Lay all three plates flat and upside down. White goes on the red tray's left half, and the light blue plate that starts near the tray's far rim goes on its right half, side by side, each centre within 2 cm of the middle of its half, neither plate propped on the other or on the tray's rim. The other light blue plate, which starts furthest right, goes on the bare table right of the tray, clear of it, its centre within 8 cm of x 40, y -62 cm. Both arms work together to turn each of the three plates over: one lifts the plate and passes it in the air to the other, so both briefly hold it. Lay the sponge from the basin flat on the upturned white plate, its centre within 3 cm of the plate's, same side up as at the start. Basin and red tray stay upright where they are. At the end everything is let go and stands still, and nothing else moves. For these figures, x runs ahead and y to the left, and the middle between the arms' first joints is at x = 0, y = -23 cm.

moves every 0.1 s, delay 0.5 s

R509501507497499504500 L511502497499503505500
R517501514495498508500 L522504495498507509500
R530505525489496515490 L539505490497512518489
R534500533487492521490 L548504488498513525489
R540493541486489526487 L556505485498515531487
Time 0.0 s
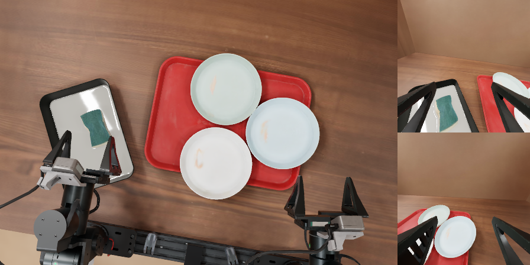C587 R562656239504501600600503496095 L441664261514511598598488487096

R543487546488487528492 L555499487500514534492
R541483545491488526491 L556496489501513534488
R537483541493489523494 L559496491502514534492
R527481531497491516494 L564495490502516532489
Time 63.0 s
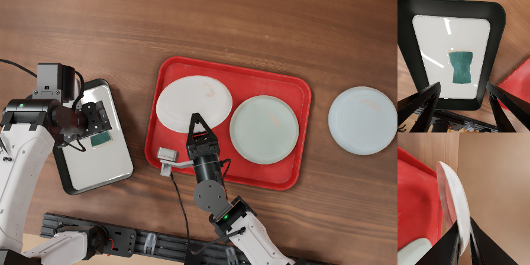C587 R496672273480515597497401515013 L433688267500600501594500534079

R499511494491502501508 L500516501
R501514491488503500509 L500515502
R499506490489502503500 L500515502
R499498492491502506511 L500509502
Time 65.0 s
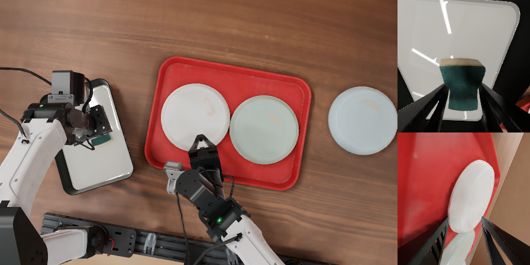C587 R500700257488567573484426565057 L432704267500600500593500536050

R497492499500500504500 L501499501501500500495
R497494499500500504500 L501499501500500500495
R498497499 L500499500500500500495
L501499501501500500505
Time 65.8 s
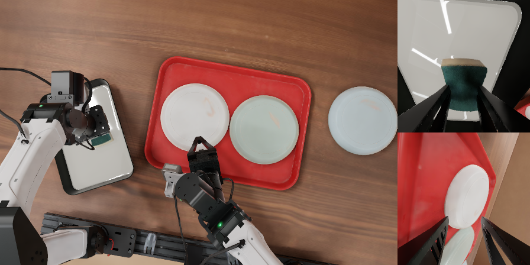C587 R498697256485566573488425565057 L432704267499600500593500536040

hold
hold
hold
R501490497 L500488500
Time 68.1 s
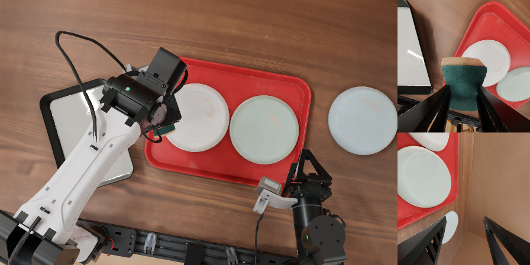C587 R554667249504543590506410543066 L479678273501600503595498532040

R501506500497499499500 L499535494495499504500
R502505500 L499530495496500503500
R502504500 L500525495496500503500
R501502500 L500524495496501503500
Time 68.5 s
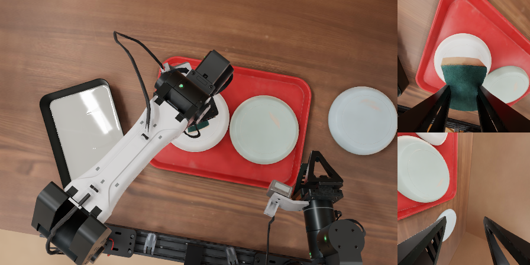C587 R557666249501541591503409541066 L496684275503600504594496535040

L500521495496501503500
L499518495496501503500
L500515495496501503500
L500514496497501503500
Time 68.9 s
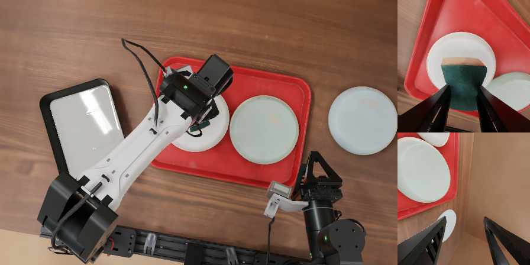C587 R557667248500542591502409542066 L496691275503600504593496537040

L500514496497501503500
L500514496497501503500
L500511496497501502500
L500506497
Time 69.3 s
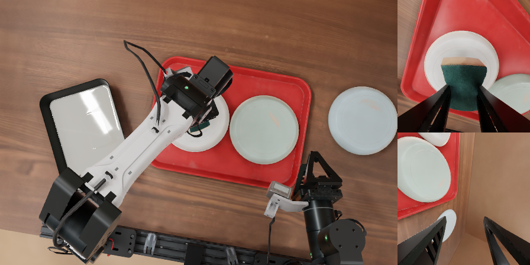C587 R557667248500542591502409542066 L496693275502600503593496537040

L500502499
hold
hold
L500501499500500500531
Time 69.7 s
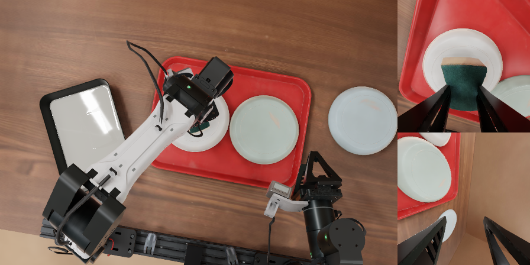C587 R557667248500543590502410543066 L496696275501600501593499537040

L500501499500500500531
L500500500500500500516
hold
hold
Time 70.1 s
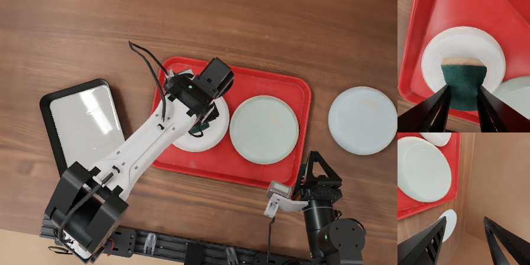C587 R557667248500543590502410543066 L496697274500600501593499537040

hold
L501488500
L500477500
L501458502
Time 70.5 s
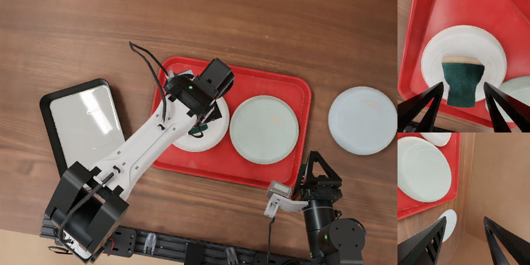C587 R557667248500543590502410543066 L496697274500600500593500536069

L504442506503500497500
L489437503505500496500
L472438497506500495500
L450447490506500495500
L433458486505500497500
L431472482
L438478482502503499500
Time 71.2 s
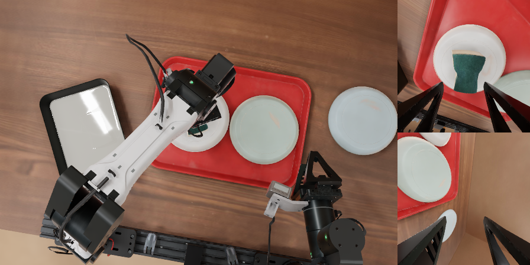C587 R557667248500543590502410543066 L494687272497600496593505536069

L453482486502504499500
L464484489502504499500
L480488493502504499500
L489492494501503500500
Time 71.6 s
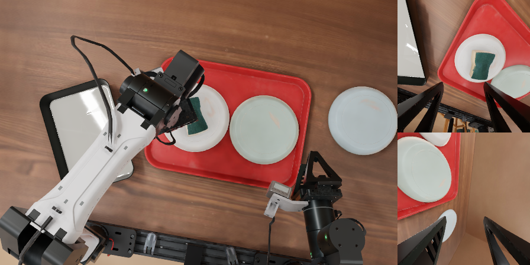C587 R557667248500543590502410543066 L479675269500600500592500539069

L494492496
L495492496
L495492497
L495492497
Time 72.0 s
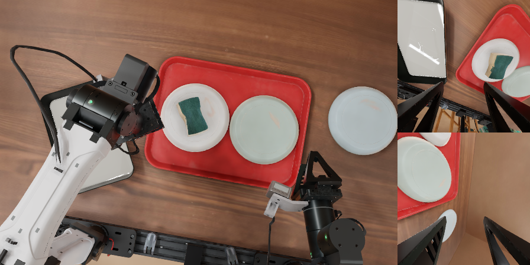C587 R557667248500543590502410543066 L464671265501600500593499538069

L496493498
L497495499
L498498499
hold
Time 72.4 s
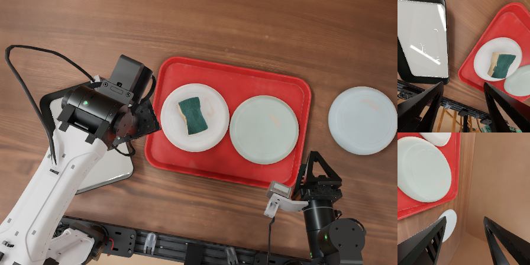C587 R557667248500543590502410543066 L464671265500600500593500536069

hold
hold
hold
hold
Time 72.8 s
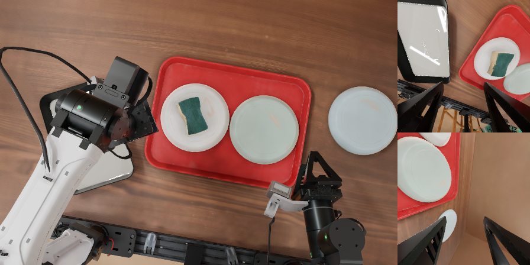C587 R557667248500543590502410543066 L463669264501600501593499536069

hold
hold
hold
hold
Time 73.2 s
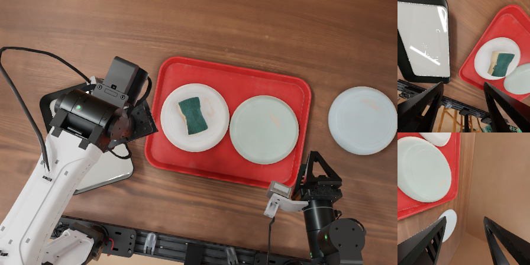C587 R557667248500543590502410543066 L463669264501600501593499536069

hold
hold
hold
hold
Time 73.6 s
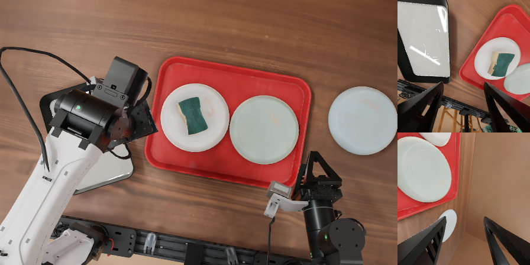C587 R557667248500543590502410543066 L463669264501600501593499536069

done
